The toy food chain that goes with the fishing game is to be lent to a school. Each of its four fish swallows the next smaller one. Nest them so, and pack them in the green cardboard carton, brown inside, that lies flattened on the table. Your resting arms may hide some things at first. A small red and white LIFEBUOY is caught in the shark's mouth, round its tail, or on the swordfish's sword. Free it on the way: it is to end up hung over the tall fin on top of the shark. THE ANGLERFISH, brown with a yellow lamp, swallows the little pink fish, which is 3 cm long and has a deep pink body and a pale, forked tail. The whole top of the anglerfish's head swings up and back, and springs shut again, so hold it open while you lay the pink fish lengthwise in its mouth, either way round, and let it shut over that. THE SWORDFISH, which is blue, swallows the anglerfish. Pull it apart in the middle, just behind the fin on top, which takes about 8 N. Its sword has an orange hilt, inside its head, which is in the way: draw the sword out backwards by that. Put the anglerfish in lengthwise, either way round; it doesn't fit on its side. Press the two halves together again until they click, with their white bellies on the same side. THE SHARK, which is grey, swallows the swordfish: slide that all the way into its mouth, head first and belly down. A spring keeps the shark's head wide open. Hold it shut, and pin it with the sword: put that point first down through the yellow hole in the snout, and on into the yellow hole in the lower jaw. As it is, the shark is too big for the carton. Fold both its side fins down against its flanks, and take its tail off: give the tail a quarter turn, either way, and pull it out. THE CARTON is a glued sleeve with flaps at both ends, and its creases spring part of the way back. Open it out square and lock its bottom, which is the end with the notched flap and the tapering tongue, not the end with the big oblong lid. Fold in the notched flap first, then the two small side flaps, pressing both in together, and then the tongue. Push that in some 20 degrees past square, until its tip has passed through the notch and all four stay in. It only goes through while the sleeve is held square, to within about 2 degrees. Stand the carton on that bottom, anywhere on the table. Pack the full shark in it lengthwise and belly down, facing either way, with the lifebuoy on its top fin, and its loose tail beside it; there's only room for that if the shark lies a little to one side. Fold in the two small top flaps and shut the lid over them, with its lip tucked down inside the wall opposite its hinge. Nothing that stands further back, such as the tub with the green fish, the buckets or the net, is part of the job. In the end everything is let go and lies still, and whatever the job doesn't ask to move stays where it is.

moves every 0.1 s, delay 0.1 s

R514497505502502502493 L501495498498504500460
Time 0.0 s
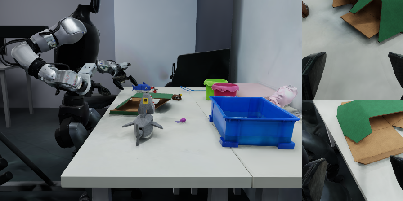C512 R453547501541541581589499455081e394510477 L473554589561548437424514436080e406516601

R528494510504504503493 L503489497496507501460
R537492513506505504500 L504485496494509501460
R525494510505504504500 L502489498495506501460
R525495510503504504500 L502489498495506501465
R530494511503504503500 L503487497495507501482
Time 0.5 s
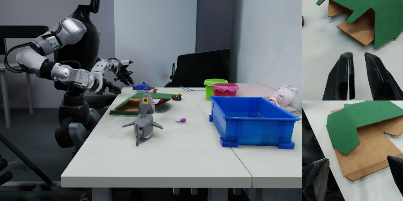C512 R463545504544539581587503451074e399513474 L475550588555545430418511443018e408515603

R538493513503505502500 L504484497494509502500
R524496509502504502500 L502489498495506501500
R524498509500503502500 L502490498495506502500
R530497509499503500500 L502488497494508501500
R539496512499503500500 L503485496494509502500
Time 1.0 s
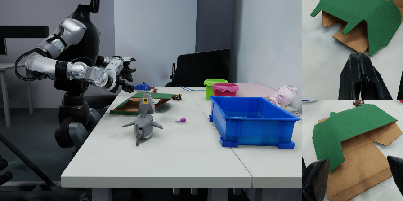C512 R478544508548539578584506445074e408519472 L476545586544541420412505453000e413514607

R525498508 L502489498495506501500e510490511
R524502507498502501500 L502489497495506502500e511488512
R530502507497502499500 L503487496494508501500
R539502510496502498500 L504484495493509501500
R526503506497502499500 L502489498495506501500
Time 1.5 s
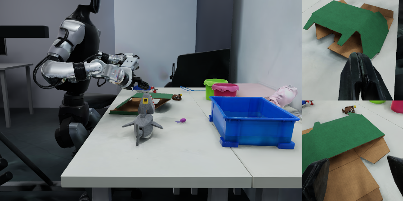C512 R492542513551539577582504443074e422524471 L477539584533535412406500465000e418511611

R525509505496500499500 L501495500498502501500
R529510505495499498500 L501498501e503489507
R534510507494498497500 L502498501e503487508
R526509505495498498500 L502497501
R517512503497496499500 L503498501
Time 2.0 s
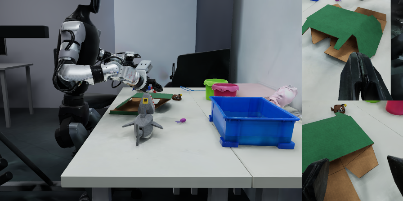C512 R505546516552542574582500443074e434526473 L476538584528534410405498469000e421509613

R510513503499495500500 L502498502
R507512503500494500500 L502498502
R506509502501495499500
R506505502501496498500 Le503490505
R506503502500496498500 Le503490505
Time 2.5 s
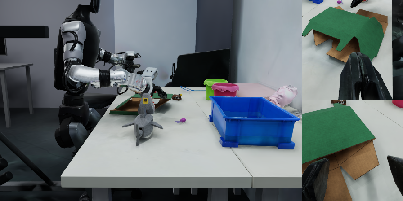C512 R507553516546544577585502448074e440526476 L477537584529533410405499469000e421508613

R506501502500496498500
R506501502500497498500
R505501502500497498500
R506500502500497498500
R505498502500497498500
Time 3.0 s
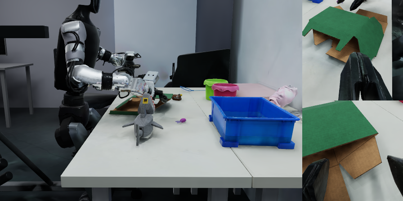C512 R508556517543543579587503451074e442527477 L477537584529533410405498469000e422506614

R505496502 Le503493503
R504494502 Le502494503
R505493502
R505493502
R505493502
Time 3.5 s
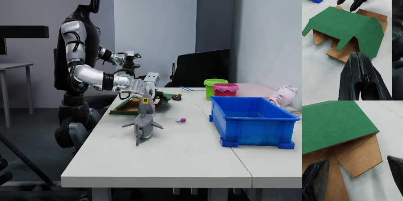C512 R508557517541543580588504453074e443527477 L477537584529533410405498469000e422505615

R503495501
R502497500
R501498500
R501498500
hold
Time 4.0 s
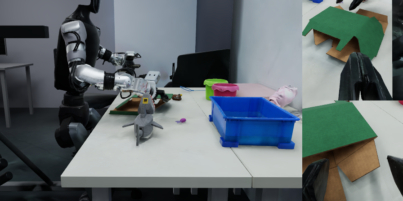C512 R509556517541543580589502454074e445526478 L477537584529533410405498469000e422505615

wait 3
R508508509504496498500
R515517519508491496500
R512520516507492497500
R504522513504495500500
R502518516503497500500
R500510517502498500460
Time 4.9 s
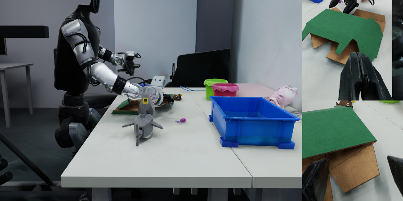C512 R515560525536533587592501462074e455525486 L477537584529533410405498469000e422505615

R495507507500499501460
R489498502501496500460
R487491505502493500460
R485487504504491499471
R484487505504491500485
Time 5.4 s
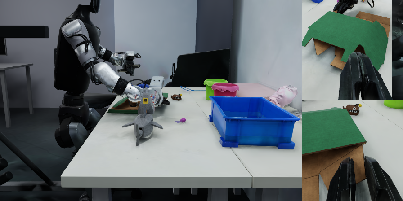C512 R513559528532529590594500466014e456525488 L477537584529533410405498469000e422505615

R482489505505491501488
R482488504505491500490
R485491501504492500491
R488495497503494500492
R489499495502496501493
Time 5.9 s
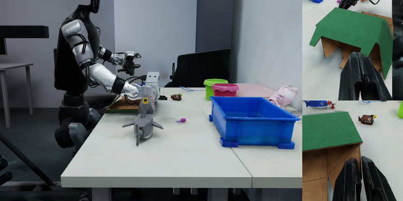C512 R507554528521524595598501478008e453526486 L477537584529533410405498469000e422505615

R493500497502498500493
R494500497
R495500497502498500493
R493500497
R494500496501498501493
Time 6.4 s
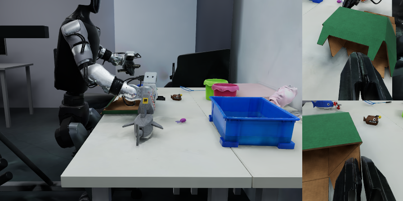C512 R504554526517523596598501482008e452526484 L477537584529533410405498469000e422505615

R494499497
R495500498501498500493
R496501499
R498501500e501497496
Re501497496
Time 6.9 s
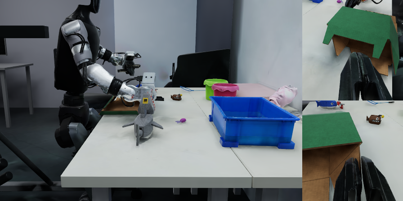C512 R502554525515523596599500484007e452526484 L477537584529533410405498469000e422505615

hold
hold
hold
hold
hold
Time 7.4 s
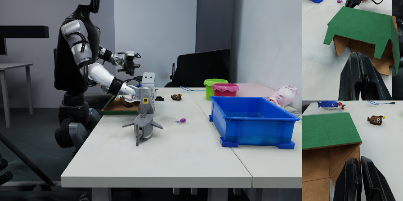C512 R502554525515522596599501485007e452526483 L477537584529533410405498469000e422505615

hold
hold
hold
R500500499500500500540
R500500499500500500540
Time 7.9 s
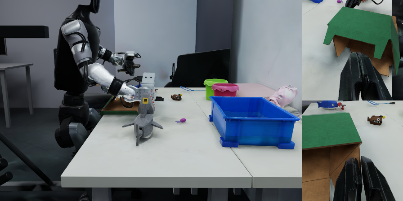C512 R502554525515522596599501485011e452526483 L477537584529533410405498469000e422505615

R500500500500500500540
R500500500500500500530
R500500500500500500516
R500500500500500500506
hold
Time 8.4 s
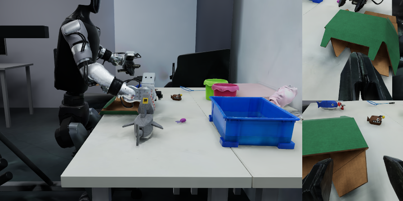C512 R502554525515522596599501484065e452526483 L477537584529533410405498469000e422505615

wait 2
R499503501499501501500
R499505501
R498507501498502501500
R497509501497502501500
R496509502497502501500
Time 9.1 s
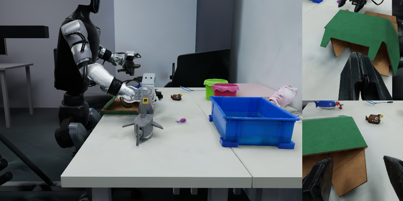C512 R502555525517522596598501482065e451526483 L477537584529533410405498469000e422505615

R496509502497502501500
R497507501
R498504501
R498503500
R498503500
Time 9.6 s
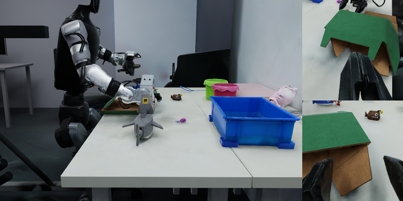C512 R501557526519524595598501480065e450527482 L477537584529533410405498469000e422505615

R498503500
R498503500
R498503500
R499502500
hold
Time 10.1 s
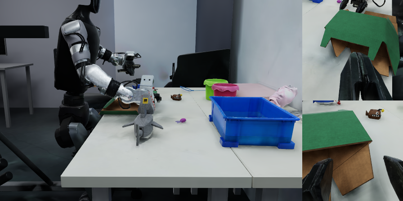C512 R501557526519525595598501480065e450527483 L477537584529533410405498469000e422505615

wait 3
R500503510501499499500
R500506520502498499500
R500508526503497499500
R500510526503497499500
R500508515501499500460
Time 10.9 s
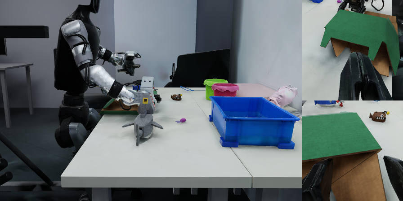C512 R501559533517522596598501482065e452527487 L477537584529533410405498469000e422505615

R499505505499500500460
R499502500499499500469
R499501501499499500487
R499504498499501502490
R499505498499501502491
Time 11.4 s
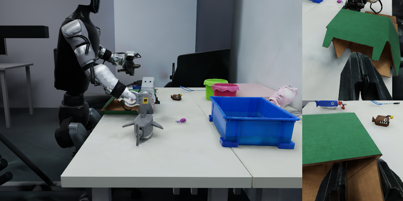C512 R501559536515520597599499485030e455527490 L477537584529533410405498469000e422505615

R499505498499501502491
R499501498
R499497498
R498493498
R499490499499500502473
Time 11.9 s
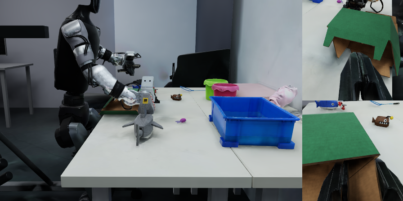C512 R501558536516521597599500484027e453528489 L477537584529533410405498469000e422505615

R500488500500500501475
R501489501500500501480
R501495491499501502490
R501496486
R502497484
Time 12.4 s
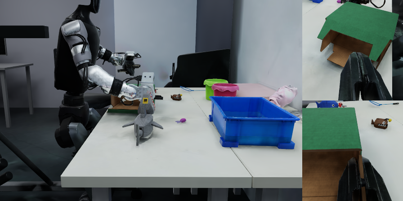C512 R501555534515523596599501484002e450528485 L477537584529533410405498469000e422505615

R502498489
R502498491
R502498491
R503497490
R503497491
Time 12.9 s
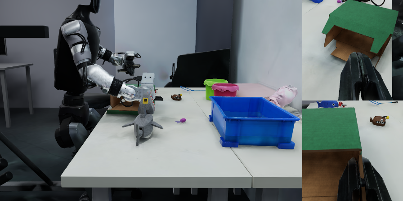C512 R501555530515523596599502485002e451527484 L477537584529533410405498469000e422505615

R503498491
R503498492
R503497491
R502497493
R502497496
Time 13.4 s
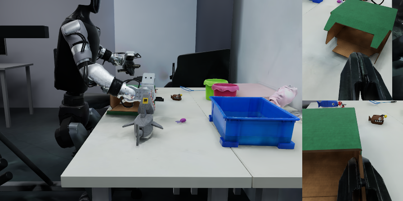C512 R501555527515523596599502485002e452526483 L477537584529533410405498469000e422505615

R502497498
R502498498
R502497498
R502498499
R501498500
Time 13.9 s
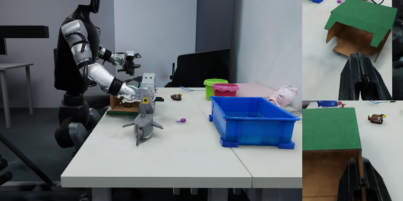C512 R501555526515523596599502484002e452526483 L477537584529533410405498469000e422505615

R501498500
R501498500
hold
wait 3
L496503486500501500500
R500501500 L493506472501502500500
